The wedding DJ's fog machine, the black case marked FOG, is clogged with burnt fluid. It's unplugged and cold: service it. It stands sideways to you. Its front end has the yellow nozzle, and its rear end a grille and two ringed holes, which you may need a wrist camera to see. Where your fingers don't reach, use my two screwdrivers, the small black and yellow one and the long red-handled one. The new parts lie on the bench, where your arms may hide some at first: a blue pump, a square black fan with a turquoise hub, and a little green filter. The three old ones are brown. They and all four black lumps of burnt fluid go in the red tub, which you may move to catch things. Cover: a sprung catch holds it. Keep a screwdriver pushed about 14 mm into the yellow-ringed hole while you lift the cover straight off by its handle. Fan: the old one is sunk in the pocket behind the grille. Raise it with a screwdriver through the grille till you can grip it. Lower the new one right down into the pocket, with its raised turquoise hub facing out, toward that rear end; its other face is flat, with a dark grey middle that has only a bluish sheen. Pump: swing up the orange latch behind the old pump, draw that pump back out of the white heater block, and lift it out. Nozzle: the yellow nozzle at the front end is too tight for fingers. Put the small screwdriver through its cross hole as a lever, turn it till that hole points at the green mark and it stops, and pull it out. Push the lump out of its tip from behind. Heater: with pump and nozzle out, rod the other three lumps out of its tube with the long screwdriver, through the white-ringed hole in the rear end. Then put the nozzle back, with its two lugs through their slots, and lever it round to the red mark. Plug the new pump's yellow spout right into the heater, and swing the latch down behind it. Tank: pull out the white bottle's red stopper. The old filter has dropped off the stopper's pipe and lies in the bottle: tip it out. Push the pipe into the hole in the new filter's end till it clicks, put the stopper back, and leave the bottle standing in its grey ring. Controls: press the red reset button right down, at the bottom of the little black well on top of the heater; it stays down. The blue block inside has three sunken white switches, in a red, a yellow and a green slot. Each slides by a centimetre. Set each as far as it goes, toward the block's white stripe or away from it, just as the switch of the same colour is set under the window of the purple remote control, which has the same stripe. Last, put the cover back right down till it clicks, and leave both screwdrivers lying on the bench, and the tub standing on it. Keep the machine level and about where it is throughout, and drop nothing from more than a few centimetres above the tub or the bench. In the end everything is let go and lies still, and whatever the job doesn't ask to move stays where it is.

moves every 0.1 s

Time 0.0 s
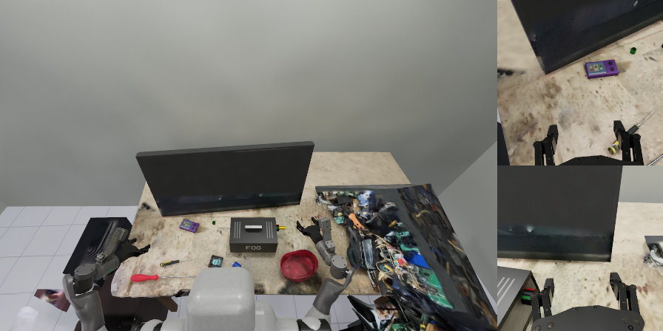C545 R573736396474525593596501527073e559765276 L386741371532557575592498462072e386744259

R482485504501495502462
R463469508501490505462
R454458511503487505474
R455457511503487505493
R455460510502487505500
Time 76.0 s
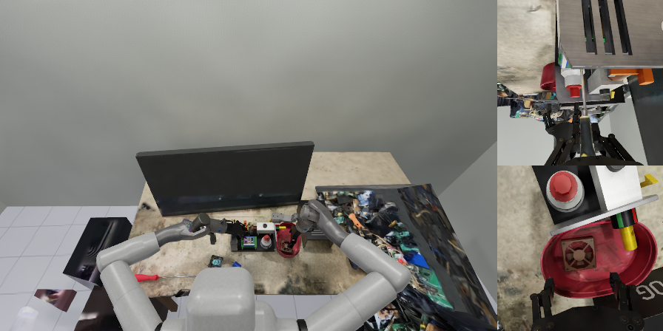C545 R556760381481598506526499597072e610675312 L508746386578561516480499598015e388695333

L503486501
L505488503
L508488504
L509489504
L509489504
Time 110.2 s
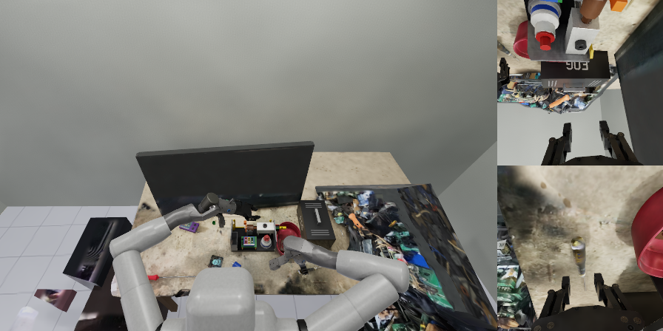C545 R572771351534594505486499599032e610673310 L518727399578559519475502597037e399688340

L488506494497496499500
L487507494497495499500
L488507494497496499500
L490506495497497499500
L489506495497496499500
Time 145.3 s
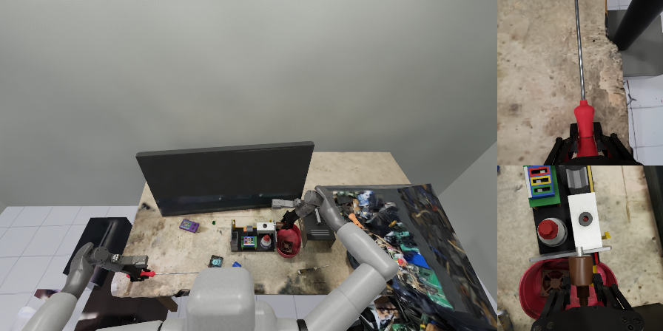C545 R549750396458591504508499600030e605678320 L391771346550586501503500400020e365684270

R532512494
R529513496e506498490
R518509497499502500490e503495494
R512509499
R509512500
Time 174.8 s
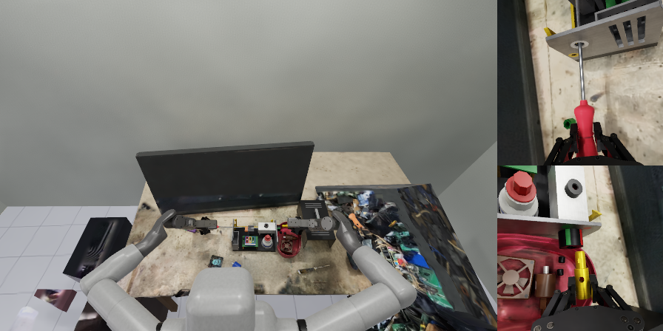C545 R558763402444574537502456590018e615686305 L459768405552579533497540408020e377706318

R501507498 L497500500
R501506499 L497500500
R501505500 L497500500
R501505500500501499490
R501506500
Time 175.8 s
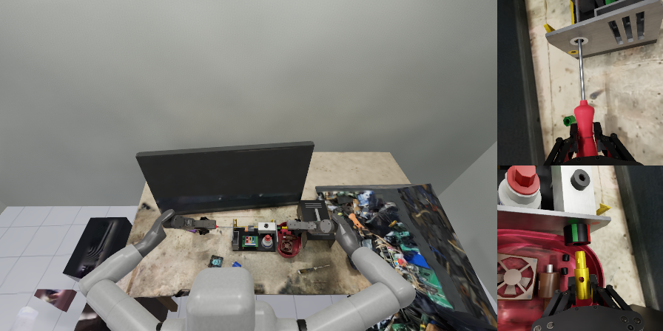C545 R558767402445574538503456590018e615687305 L458768405552579533497540409020e376706318

R495502499
R495502499
R497502500
R499501499
R499501499
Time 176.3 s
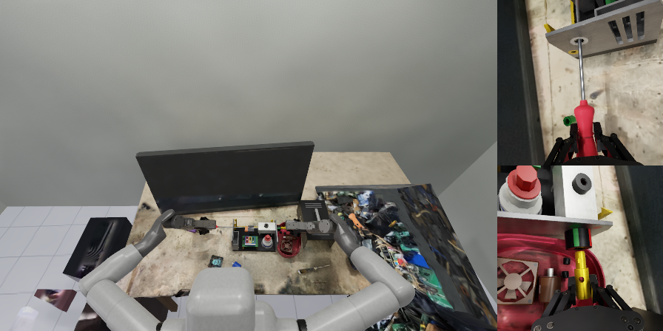C545 R557768402445574538503456590018e615687306 L458768405552579533497540409020e376706318

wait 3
R497501500
R495501500
R495500500
R495500500
R493500500
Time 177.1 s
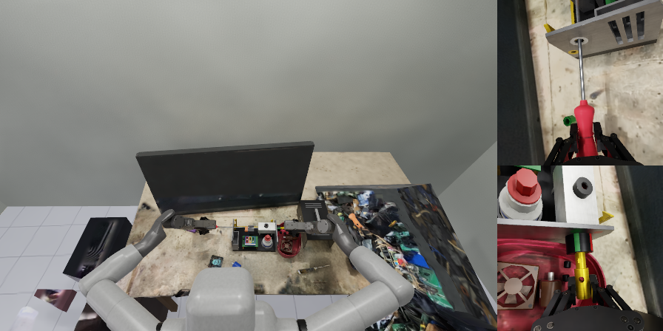C545 R556768402445574538503456590018e615687306 L458768405552579533497540409020e376706318

R494500500
R495500500
R495499499
R496499499
hold
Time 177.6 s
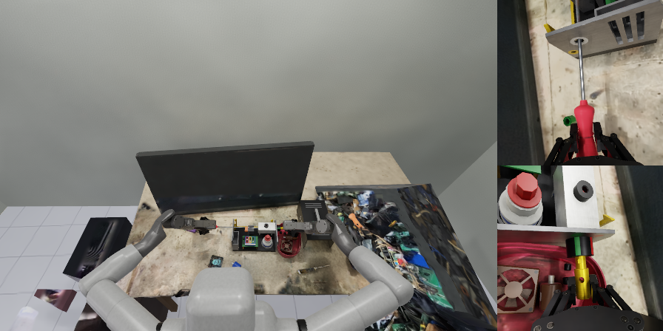C545 R554768402445574538503456590018e614687307 L458768405552579533497540408020e376706318

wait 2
L502500500
L503500500
L503500500
L504499500
L505499500
L505499500
L504499501
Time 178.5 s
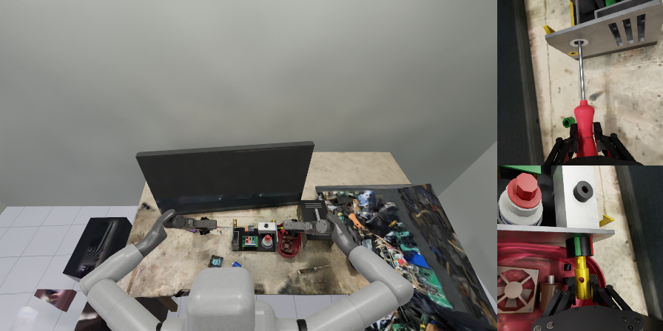C545 R554768402445574538503456590018e614687307 L458768404552579533498540408020e377706318

L504499501
L504499500
L504498500
L504498500
L504499500
L503499500
L503499499
L502499499
L502499499
L502499499
L502499499
L502499499
L502499499
L502499499
R500500500 L504499499
R502499500 L506499499
R502499500500500499490 L506499499
R502499500 L507499499
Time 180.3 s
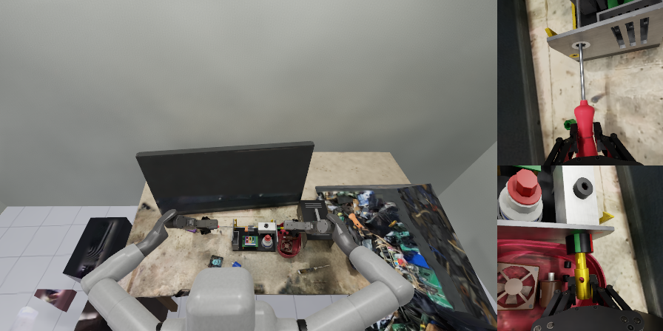C545 R555768401445575538503456590018e615687306 L459768405552579533498540408020e377707319

R503499500 L507499498
R503500500 L507499498
L505499499
L504499499
L504499498
L504499498
L504499498
L503499498
L503499498
L504499498
L504499498
L504499498
L503499498
L503499498
L504499498
R501500500 L506499498
R503500500 L507499498
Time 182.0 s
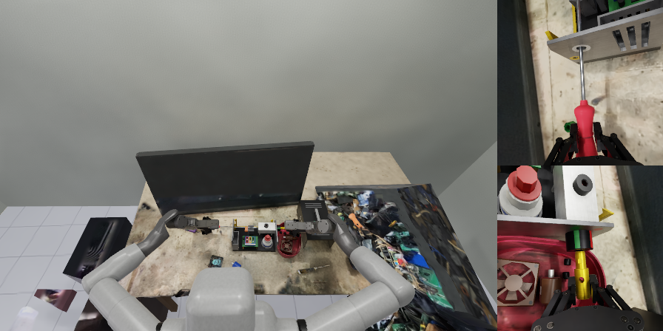C545 R557768401446575538503456590018e615687306 L461768405551579534498540408020e378707320

R504500500 L508499498
R503500500 L507499498
R504500501 L507499498
R504499501 L507499498
R504500500 L506499498
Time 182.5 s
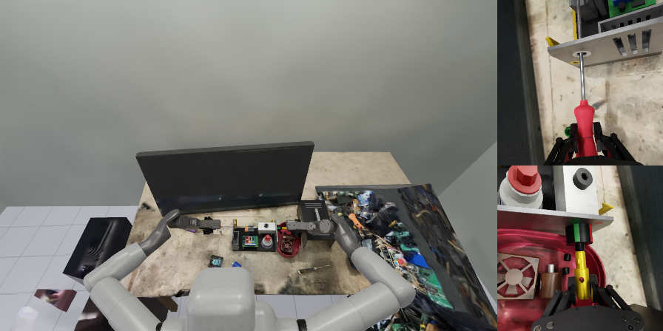C545 R559768401445575538502457590018e615687305 L463768405552579534498540409020e378707320

R503500500 L505499498
R504500501 L505499498
R505500501 L506499498
R505500501 L506499498
R506500501 L506499498
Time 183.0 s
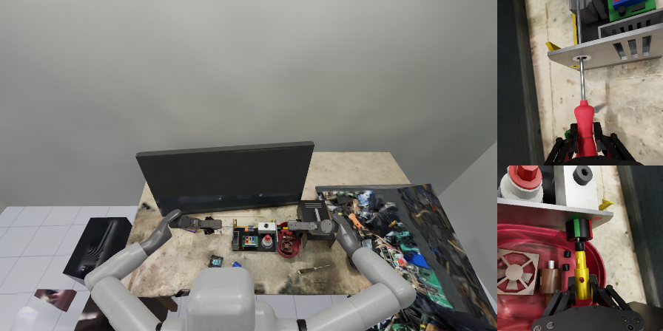C545 R560768401445575537502457590018e615687305 L464768405552579534498540409020e379707321

R505500501 L505499498
R503500501 L503499499
R502500501 L502499499
L502499499
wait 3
L496500499
L492500500
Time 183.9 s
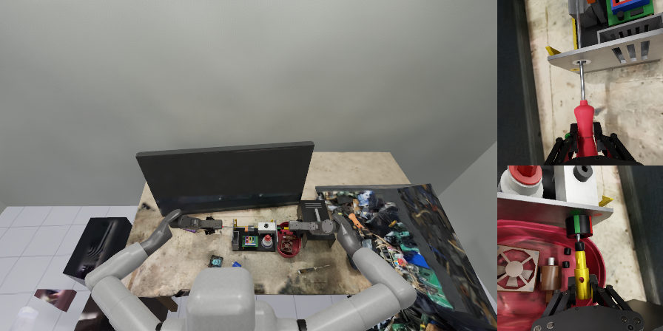C545 R561768401445575537502456590018e615687305 L465767404553578533497540409020e379707321

L490501500
L488502501
L486502502
L486502502
L487502503
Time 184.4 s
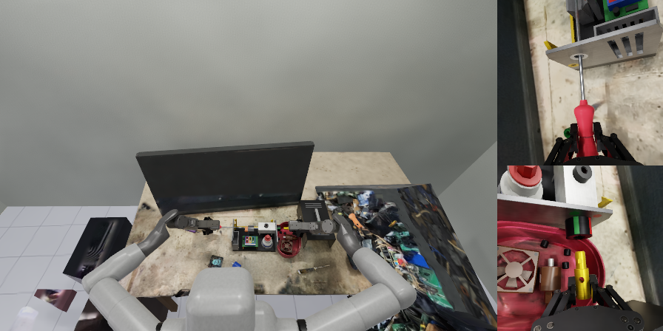C545 R561768401445575538502456590018e615687305 L462767404554578532496540409020e378707319

R500500501 L487502503
R499500501 L488502503
R498500500 L488502503
R498500500 L488502503
R498500500 L488502503
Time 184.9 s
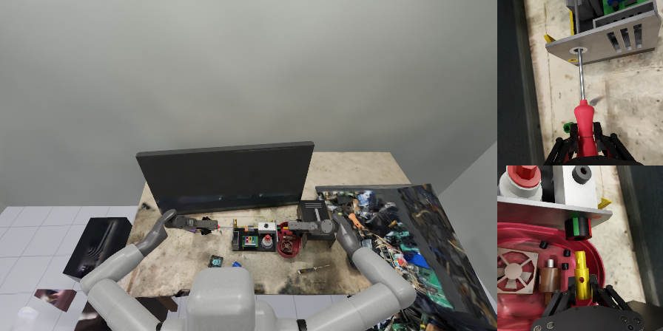C545 R560768401445575538502456590018e615687305 L460767404554578532496540409020e377706318

R498500500 L488502503
R498500500 L488502503
R497500500 L488502503
R497500500 L488502503
R498500499 L488502503
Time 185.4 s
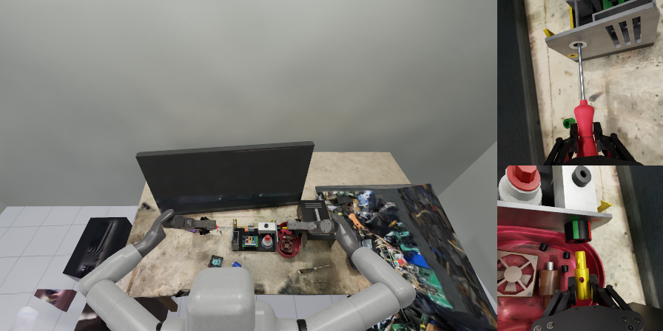C545 R559768401445575538502456590018e615687305 L458767404554578532496540408020e376706318

R498500499 L488502503
R498500500 L488502503
L489502503
L491502503
L492502503
